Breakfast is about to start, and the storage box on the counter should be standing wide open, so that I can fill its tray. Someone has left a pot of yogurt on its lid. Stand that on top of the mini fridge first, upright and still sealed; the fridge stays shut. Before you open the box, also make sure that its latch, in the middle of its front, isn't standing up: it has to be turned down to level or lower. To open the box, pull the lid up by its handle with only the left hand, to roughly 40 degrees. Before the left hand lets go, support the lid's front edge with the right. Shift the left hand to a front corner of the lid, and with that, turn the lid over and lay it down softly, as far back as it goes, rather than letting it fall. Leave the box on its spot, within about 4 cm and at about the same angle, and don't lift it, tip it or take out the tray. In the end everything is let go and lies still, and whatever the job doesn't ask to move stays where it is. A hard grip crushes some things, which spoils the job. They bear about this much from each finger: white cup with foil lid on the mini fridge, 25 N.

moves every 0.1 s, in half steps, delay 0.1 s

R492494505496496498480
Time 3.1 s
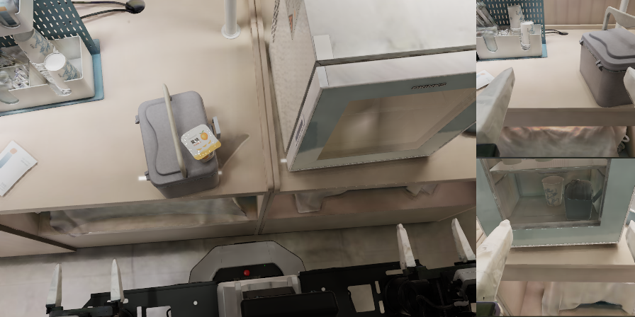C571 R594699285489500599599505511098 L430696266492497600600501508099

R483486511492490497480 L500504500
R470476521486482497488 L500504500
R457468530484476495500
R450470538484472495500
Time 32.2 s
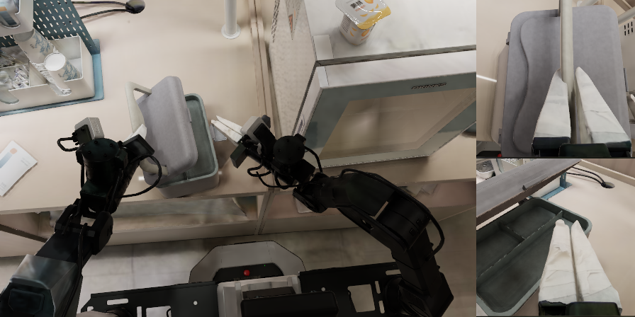C571 R486701344422512561562500579000 L451694333515552584581444520010

R448498540
R455500534
R466500523
R474496520
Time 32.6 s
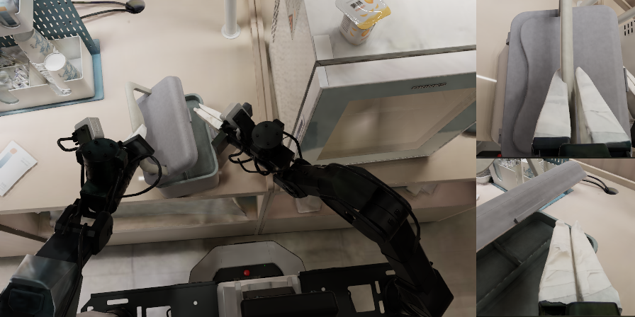C571 R479701350422512561562500579000 L451694333515551584581444520010

R476492518
R481490514
R483492513
R487496509
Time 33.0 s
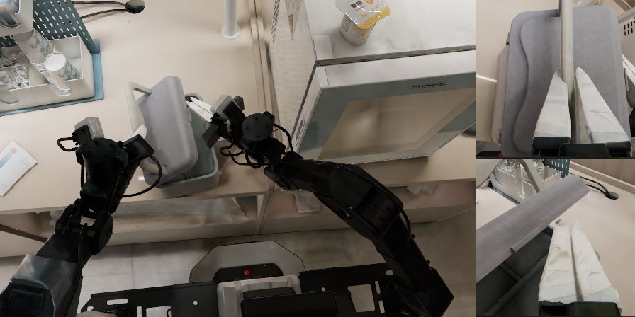C571 R475699353422512561562500579000 L451694333515551584581444520010

R491490507
R493480505
R498482504
R500488500
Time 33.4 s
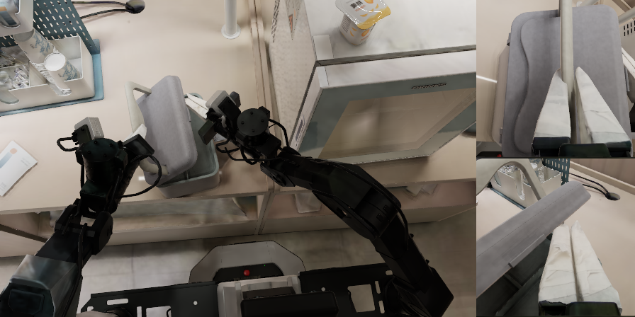C571 R473697354422513561562500579000 L451693333515551585581444519010

R500494500
L500504500
hold
hold
hold
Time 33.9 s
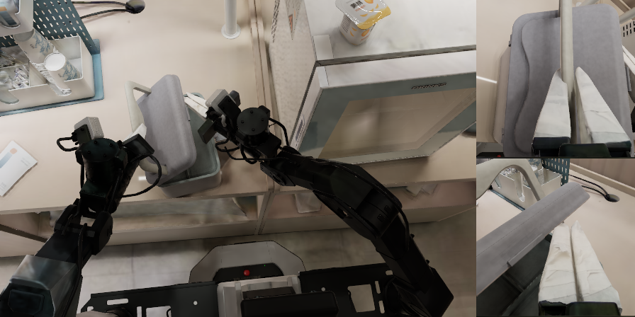C571 R473697354422513562562500578000 L451693333515551585580444519010

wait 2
R496498500 L500502500500500500540
R494498497 L498502500500500500540
R494500497 L497502488498500502539
R494502499 L496502476496500502520
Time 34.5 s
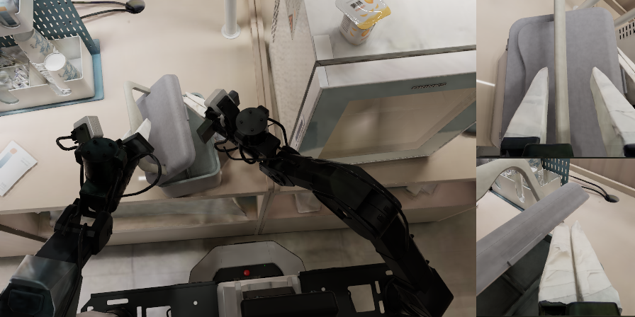C571 R472696354422512562562500578000 L451692334515549586580443518045

R496502500 L496490457498502502507
R498504500 L493484445
R500506500 L496486451499502516500
R500506500 L499492464501502532500
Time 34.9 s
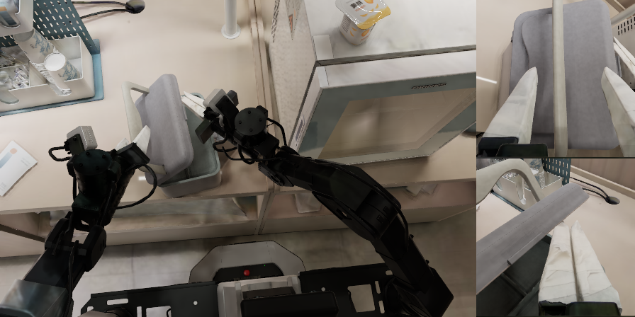C571 R472696354422512562562499578000 L449688326513549586583447518058

R500506500 L509498469501504538500
R500506500 L515498469501506536500
R500506500 L521494470501506536500
L523494470501506536500
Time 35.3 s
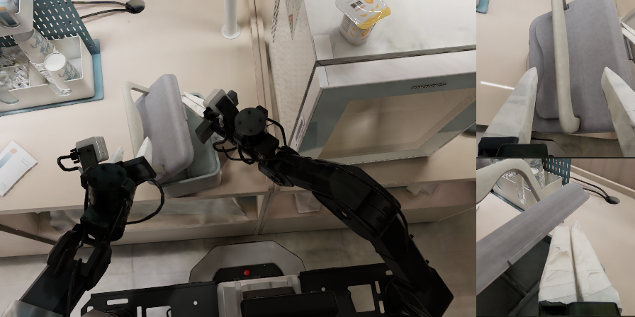C571 R472696354422512562562499578000 L451686321500550587594471517058

L529496470501508536500
L531496471503508538500
L535500471501508538500
L537502473501508536500
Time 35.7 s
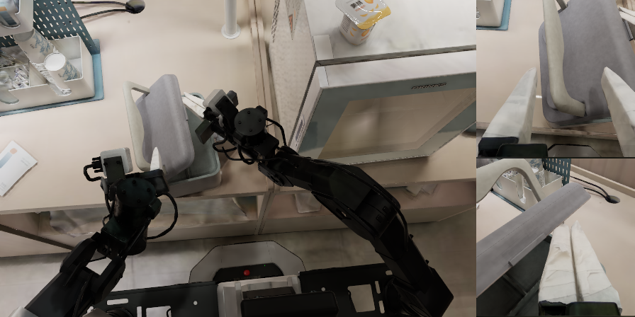C571 R472696354422512562562500578000 L455684315490546588599496514058

L538506475501508538500
L540512477500506540500
L544520480498506540500
L544524482498506540500
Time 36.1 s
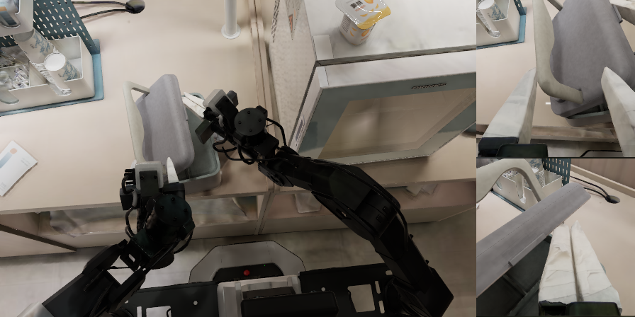C571 R472696354422512562562500578000 L462684311480540590597521512058

L543528486498504540500
L543530490498504540500
L541532496500502542500
L538534497500500542500
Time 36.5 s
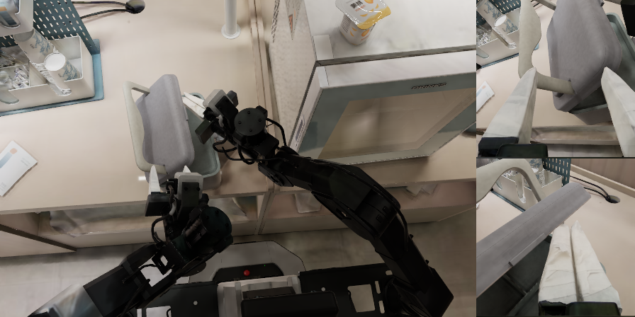C571 R472696354422512562562500578000 L469688310471532590588546512058

L536536503500500540500
L534536507500498540500
L520534520501496534500
L509530529500496528500
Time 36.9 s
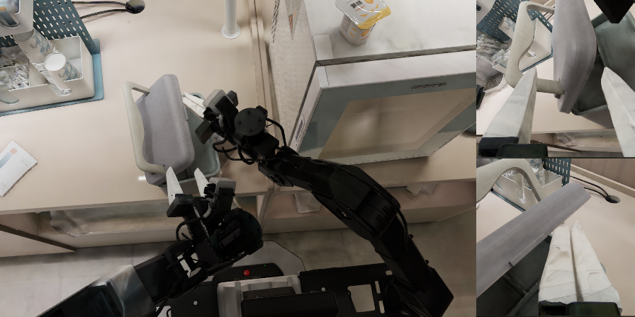C571 R472696354422512562562500578000 L475693312462522590573567514058

L498522524501496516500
L488518521499496508500
L486512519
L484510517
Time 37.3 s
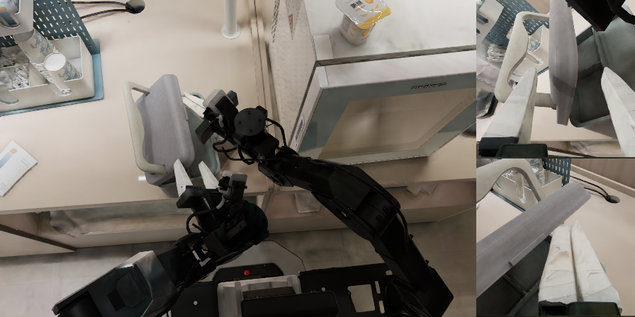C571 R472696354422512562562500578000 L476695316460518590569570517058

L487514513
L487514513
L487512513496500504500
L487512513
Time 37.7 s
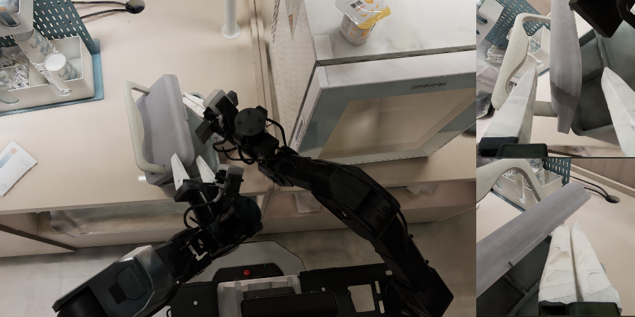C571 R472696354422512562562500578000 L474695319460518590569570517058

L489510509
L492510503
L494510499
L496510500
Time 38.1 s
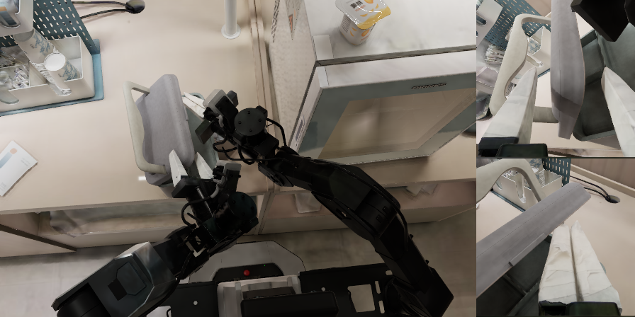C571 R472696354422512562562500578000 L473696320460518590569570517058

L496510500
L496508500
L498504500
hold
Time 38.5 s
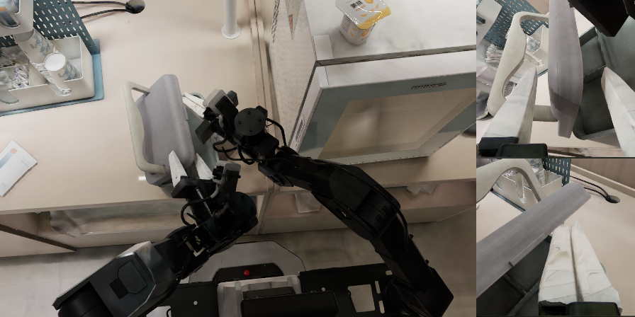C571 R472696354422512562562500578000 L473697320460519590568571516058

hold
hold
L498498500500498502463
L498498500500496502463
L498498500500498500476
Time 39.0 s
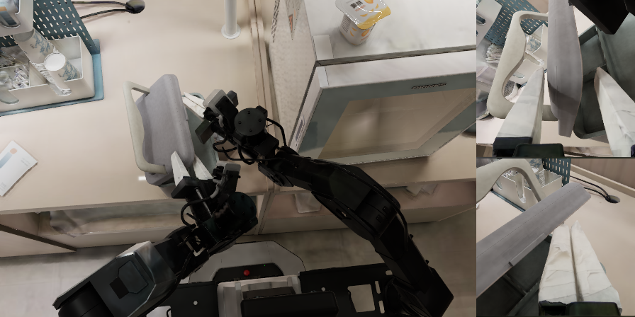C571 R472696354422512562562500578000 L472697320459519589568572516036

L502498500500500500494
L498496500500498496500
L494494497501498492500
L486490497503496486500
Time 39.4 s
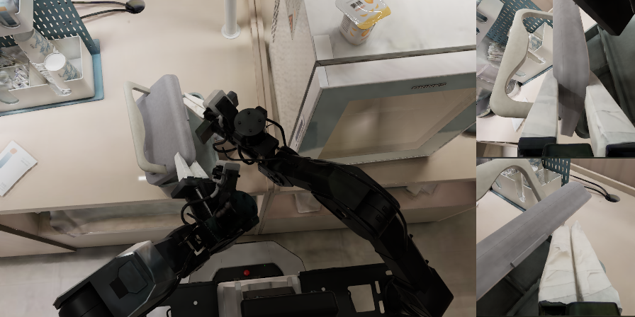C571 R472697354422513562562500578000 L472697320458519589568571517023

L482486496504496482500
L474482494504494476500
L467480491504492472500
R509498493 L459478490503490466500
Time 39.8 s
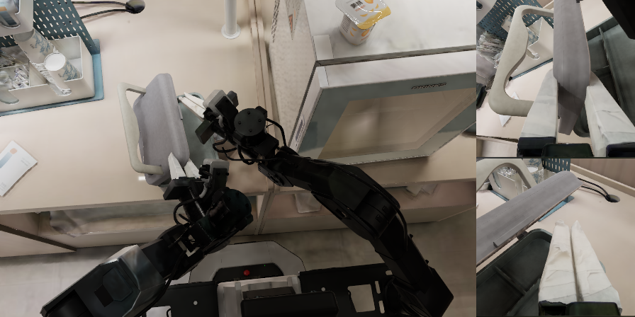C571 R472697354422513562562500578000 L469694319459523588577560521024

R519496486 L455478490503490464500
R532494475 L451478488503490462500
R541494469 L449480487503490462500
R545496466 L445486485501490462500
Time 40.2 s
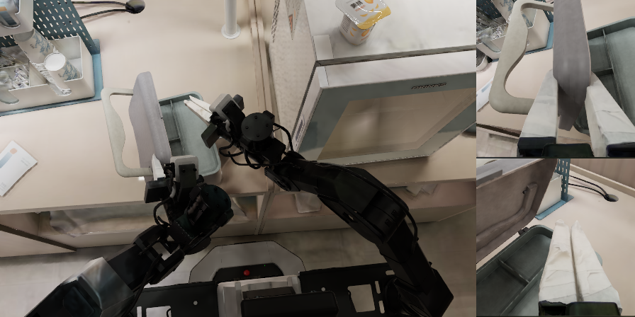C571 R477695349422512562562499578000 L460691317462533586590534526023

R547496466 L445490485501490462500
R547496466 L443494485501492462500
R547496466 L443496485501492462500
R547496466 L441502485501490462500
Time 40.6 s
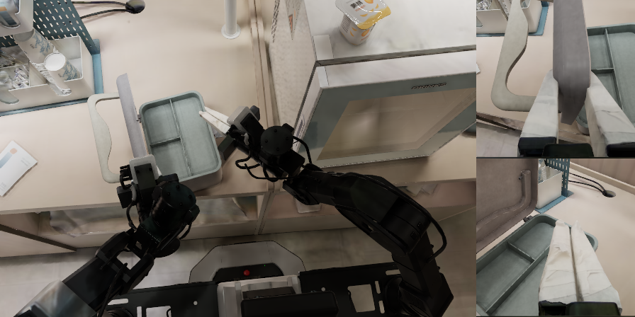C571 R484694343422512562562500578000 L452690315469542585595511529023

R547496468 L443504485501490462500
R530500481 L443510485499492462500
R512502495 L443512485499492462500
R504504502 L443516485499492462500
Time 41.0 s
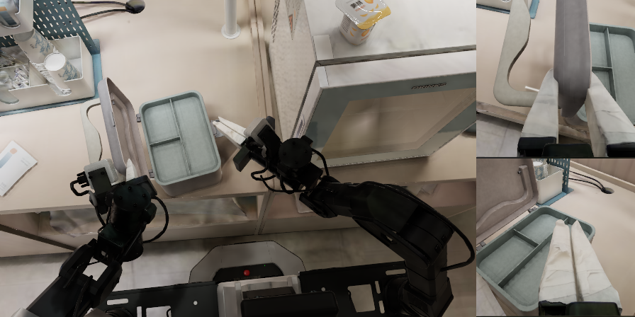C571 R490693337422512561562500579000 L443692313480550584594485532023

R504504502 L443520485499492462500
R504506502 L445526485499492462500
R504506504 L447528485499494462500
R502502504 L449532485497494462500
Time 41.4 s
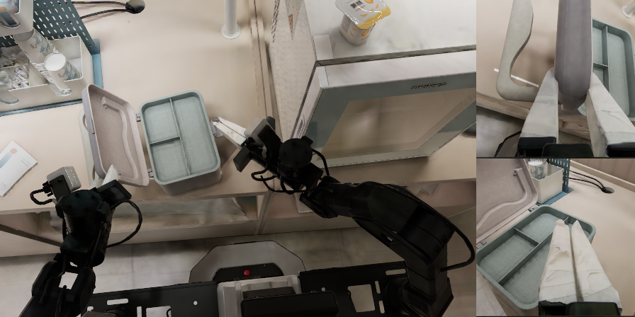C571 R491693337422512561562500579000 L435696311495554584586459532023

R502502502 L449536487497494462500
L453540488497496464500
L455544490497496462500
L459548490495496461500
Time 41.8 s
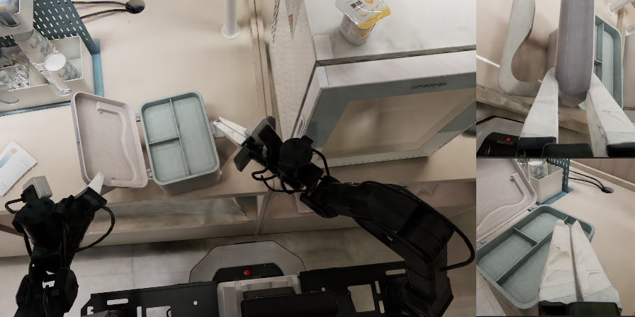C571 R491693337422512561562500579000 L428702309512553584572438530023

L463552491495498461500
L469556491495500461500
L473560492494500459500
L479562492494502459500
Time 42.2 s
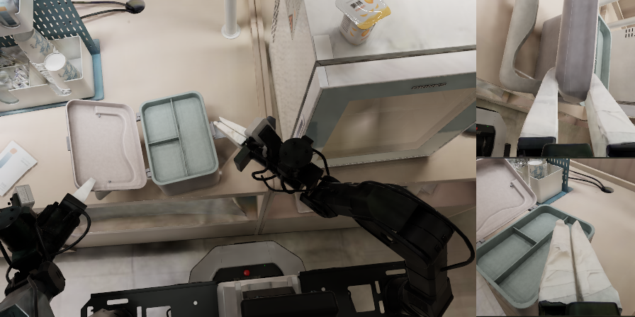C571 R491693337422512561562500579000 L422711308530546583551418527024

L483564492496502459500
L489564493496504459500
L495558493495504463500
L496542496496502476500
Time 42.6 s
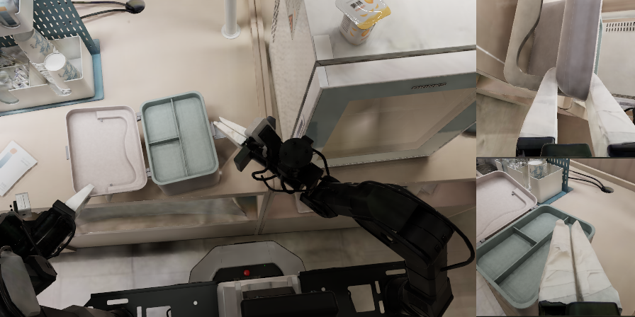C571 R491693337422512561562500579000 L420720307544537582532408524024

L500536496498502482507
L500532496498502482500
L500530498497502484500
L500522498497502488500
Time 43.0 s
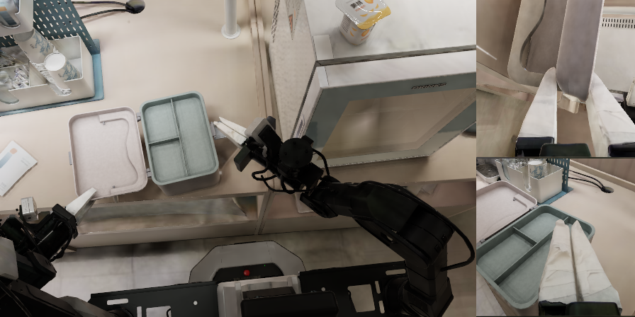C571 R491693337422512561562500579000 L420726307552529580518404523025

L500520500497500490500
L500518500499500492500
L500520500499502490500
L500516500499500494500
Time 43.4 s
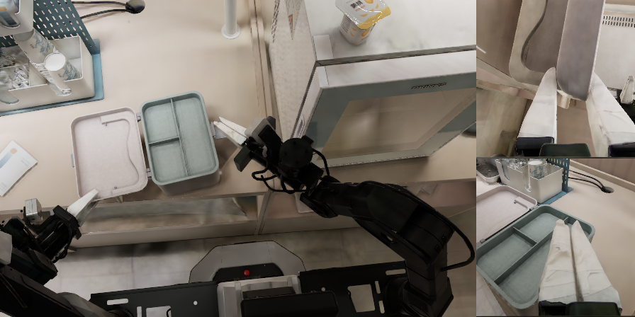C571 R491693337422512561562500579000 L421729307555525579511403523025

L500512500498500496500
L500512502498500496500
L500510502
L498508500
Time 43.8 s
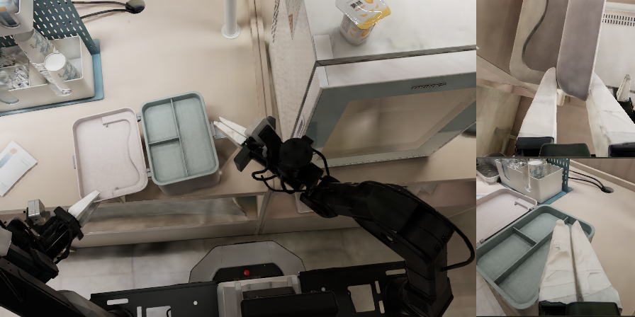C571 R491693337422512561562500579000 L421730307557523579508403522025

L498506500
L498504500
L498504502
L498504502
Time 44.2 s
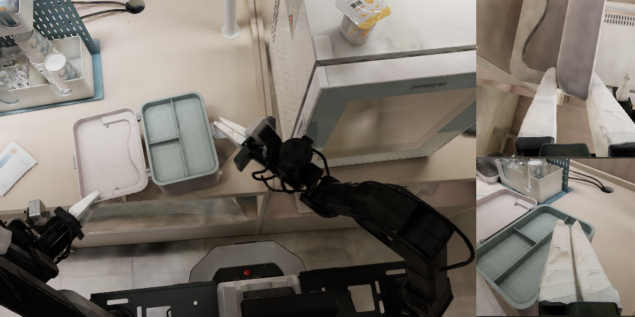C571 R491693337422512561562500579000 L421730307557523579508403522025

L498504500
L498504500
hold
hold
hold
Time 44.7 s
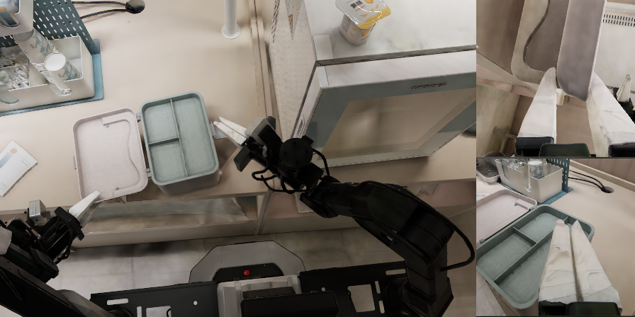C571 R491693337422512561562500579000 L421731307557523579508403523026

R500500500500500500540 L500500500500500500533
R500500500500500500540 L500500500500500500533
R500500502500500500540 L504496500502502498522
R500500500500500500528 L502496500502502498505
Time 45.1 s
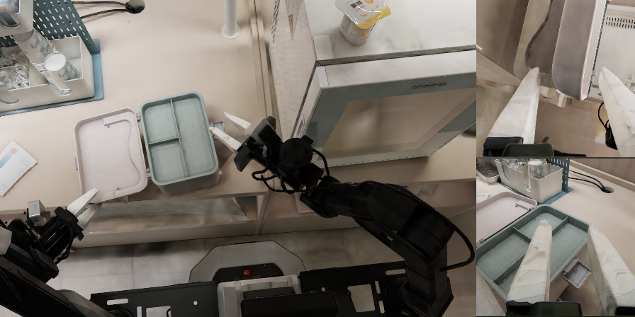C571 R491693337422512561562500579036 L420731307556525579510403524055

R500500500500500500515
R500498500500500500506
hold
hold
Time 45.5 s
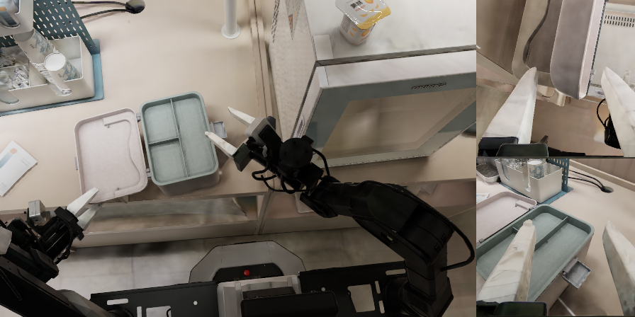C571 R491693338422512562562500578057 L421731307556524579509403523058

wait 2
L496498496500496500500
L493496489
L484492476498488500500
L478486472500482500500
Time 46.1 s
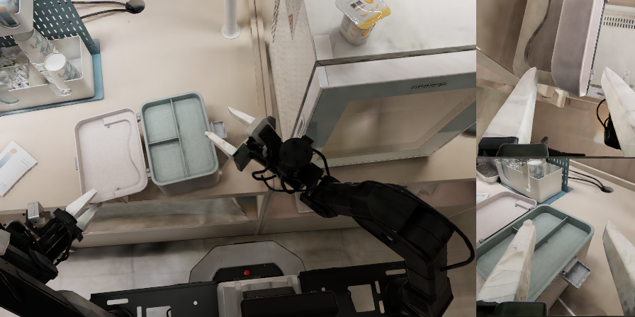C571 R491693338422512562562500578057 L420731305555524580508403523058

L480486472500484500500
L486490477498488498500
L486490481500490500500
L489490483500492500500
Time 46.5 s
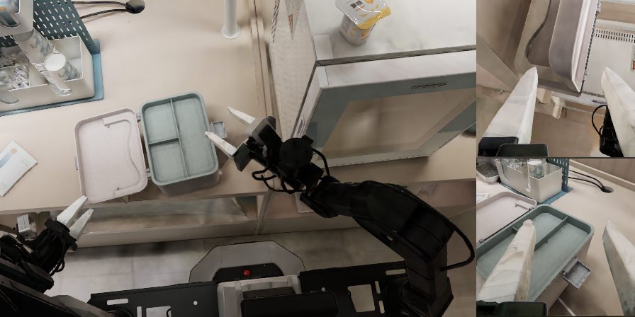C571 R491693338422512562562500578057 L415728301546524585506403524058

L491492485500492500500
L491492487500492500500
L493494485500494500500
L493494485500494500500
